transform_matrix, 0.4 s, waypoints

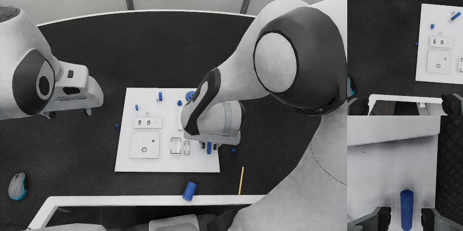R 299 -170 25, -36 9 -93, -28 -96 2, 34. L 330 240 311, -2 0 -100, -3 -100 0, 78. Camera -11 13 809, 51 -8 -86, -14 -99 0
right matrix: 0.891 -0.277 -0.361 0.299 -0.264 -0.961 0.086 -0.170 -0.370 0.018 -0.929 0.025; gripper: 0.034
left matrix: 0.999 -0.030 -0.018 0.330 -0.030 -1.000 -0.001 0.240 -0.017 0.002 -1.000 0.311; gripper: 0.078

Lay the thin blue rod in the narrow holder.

right matrix: 0.896 -0.261 -0.360 0.299 -0.243 -0.965 0.095 -0.172 -0.373 0.003 -0.928 0.025; gripper: 0.003
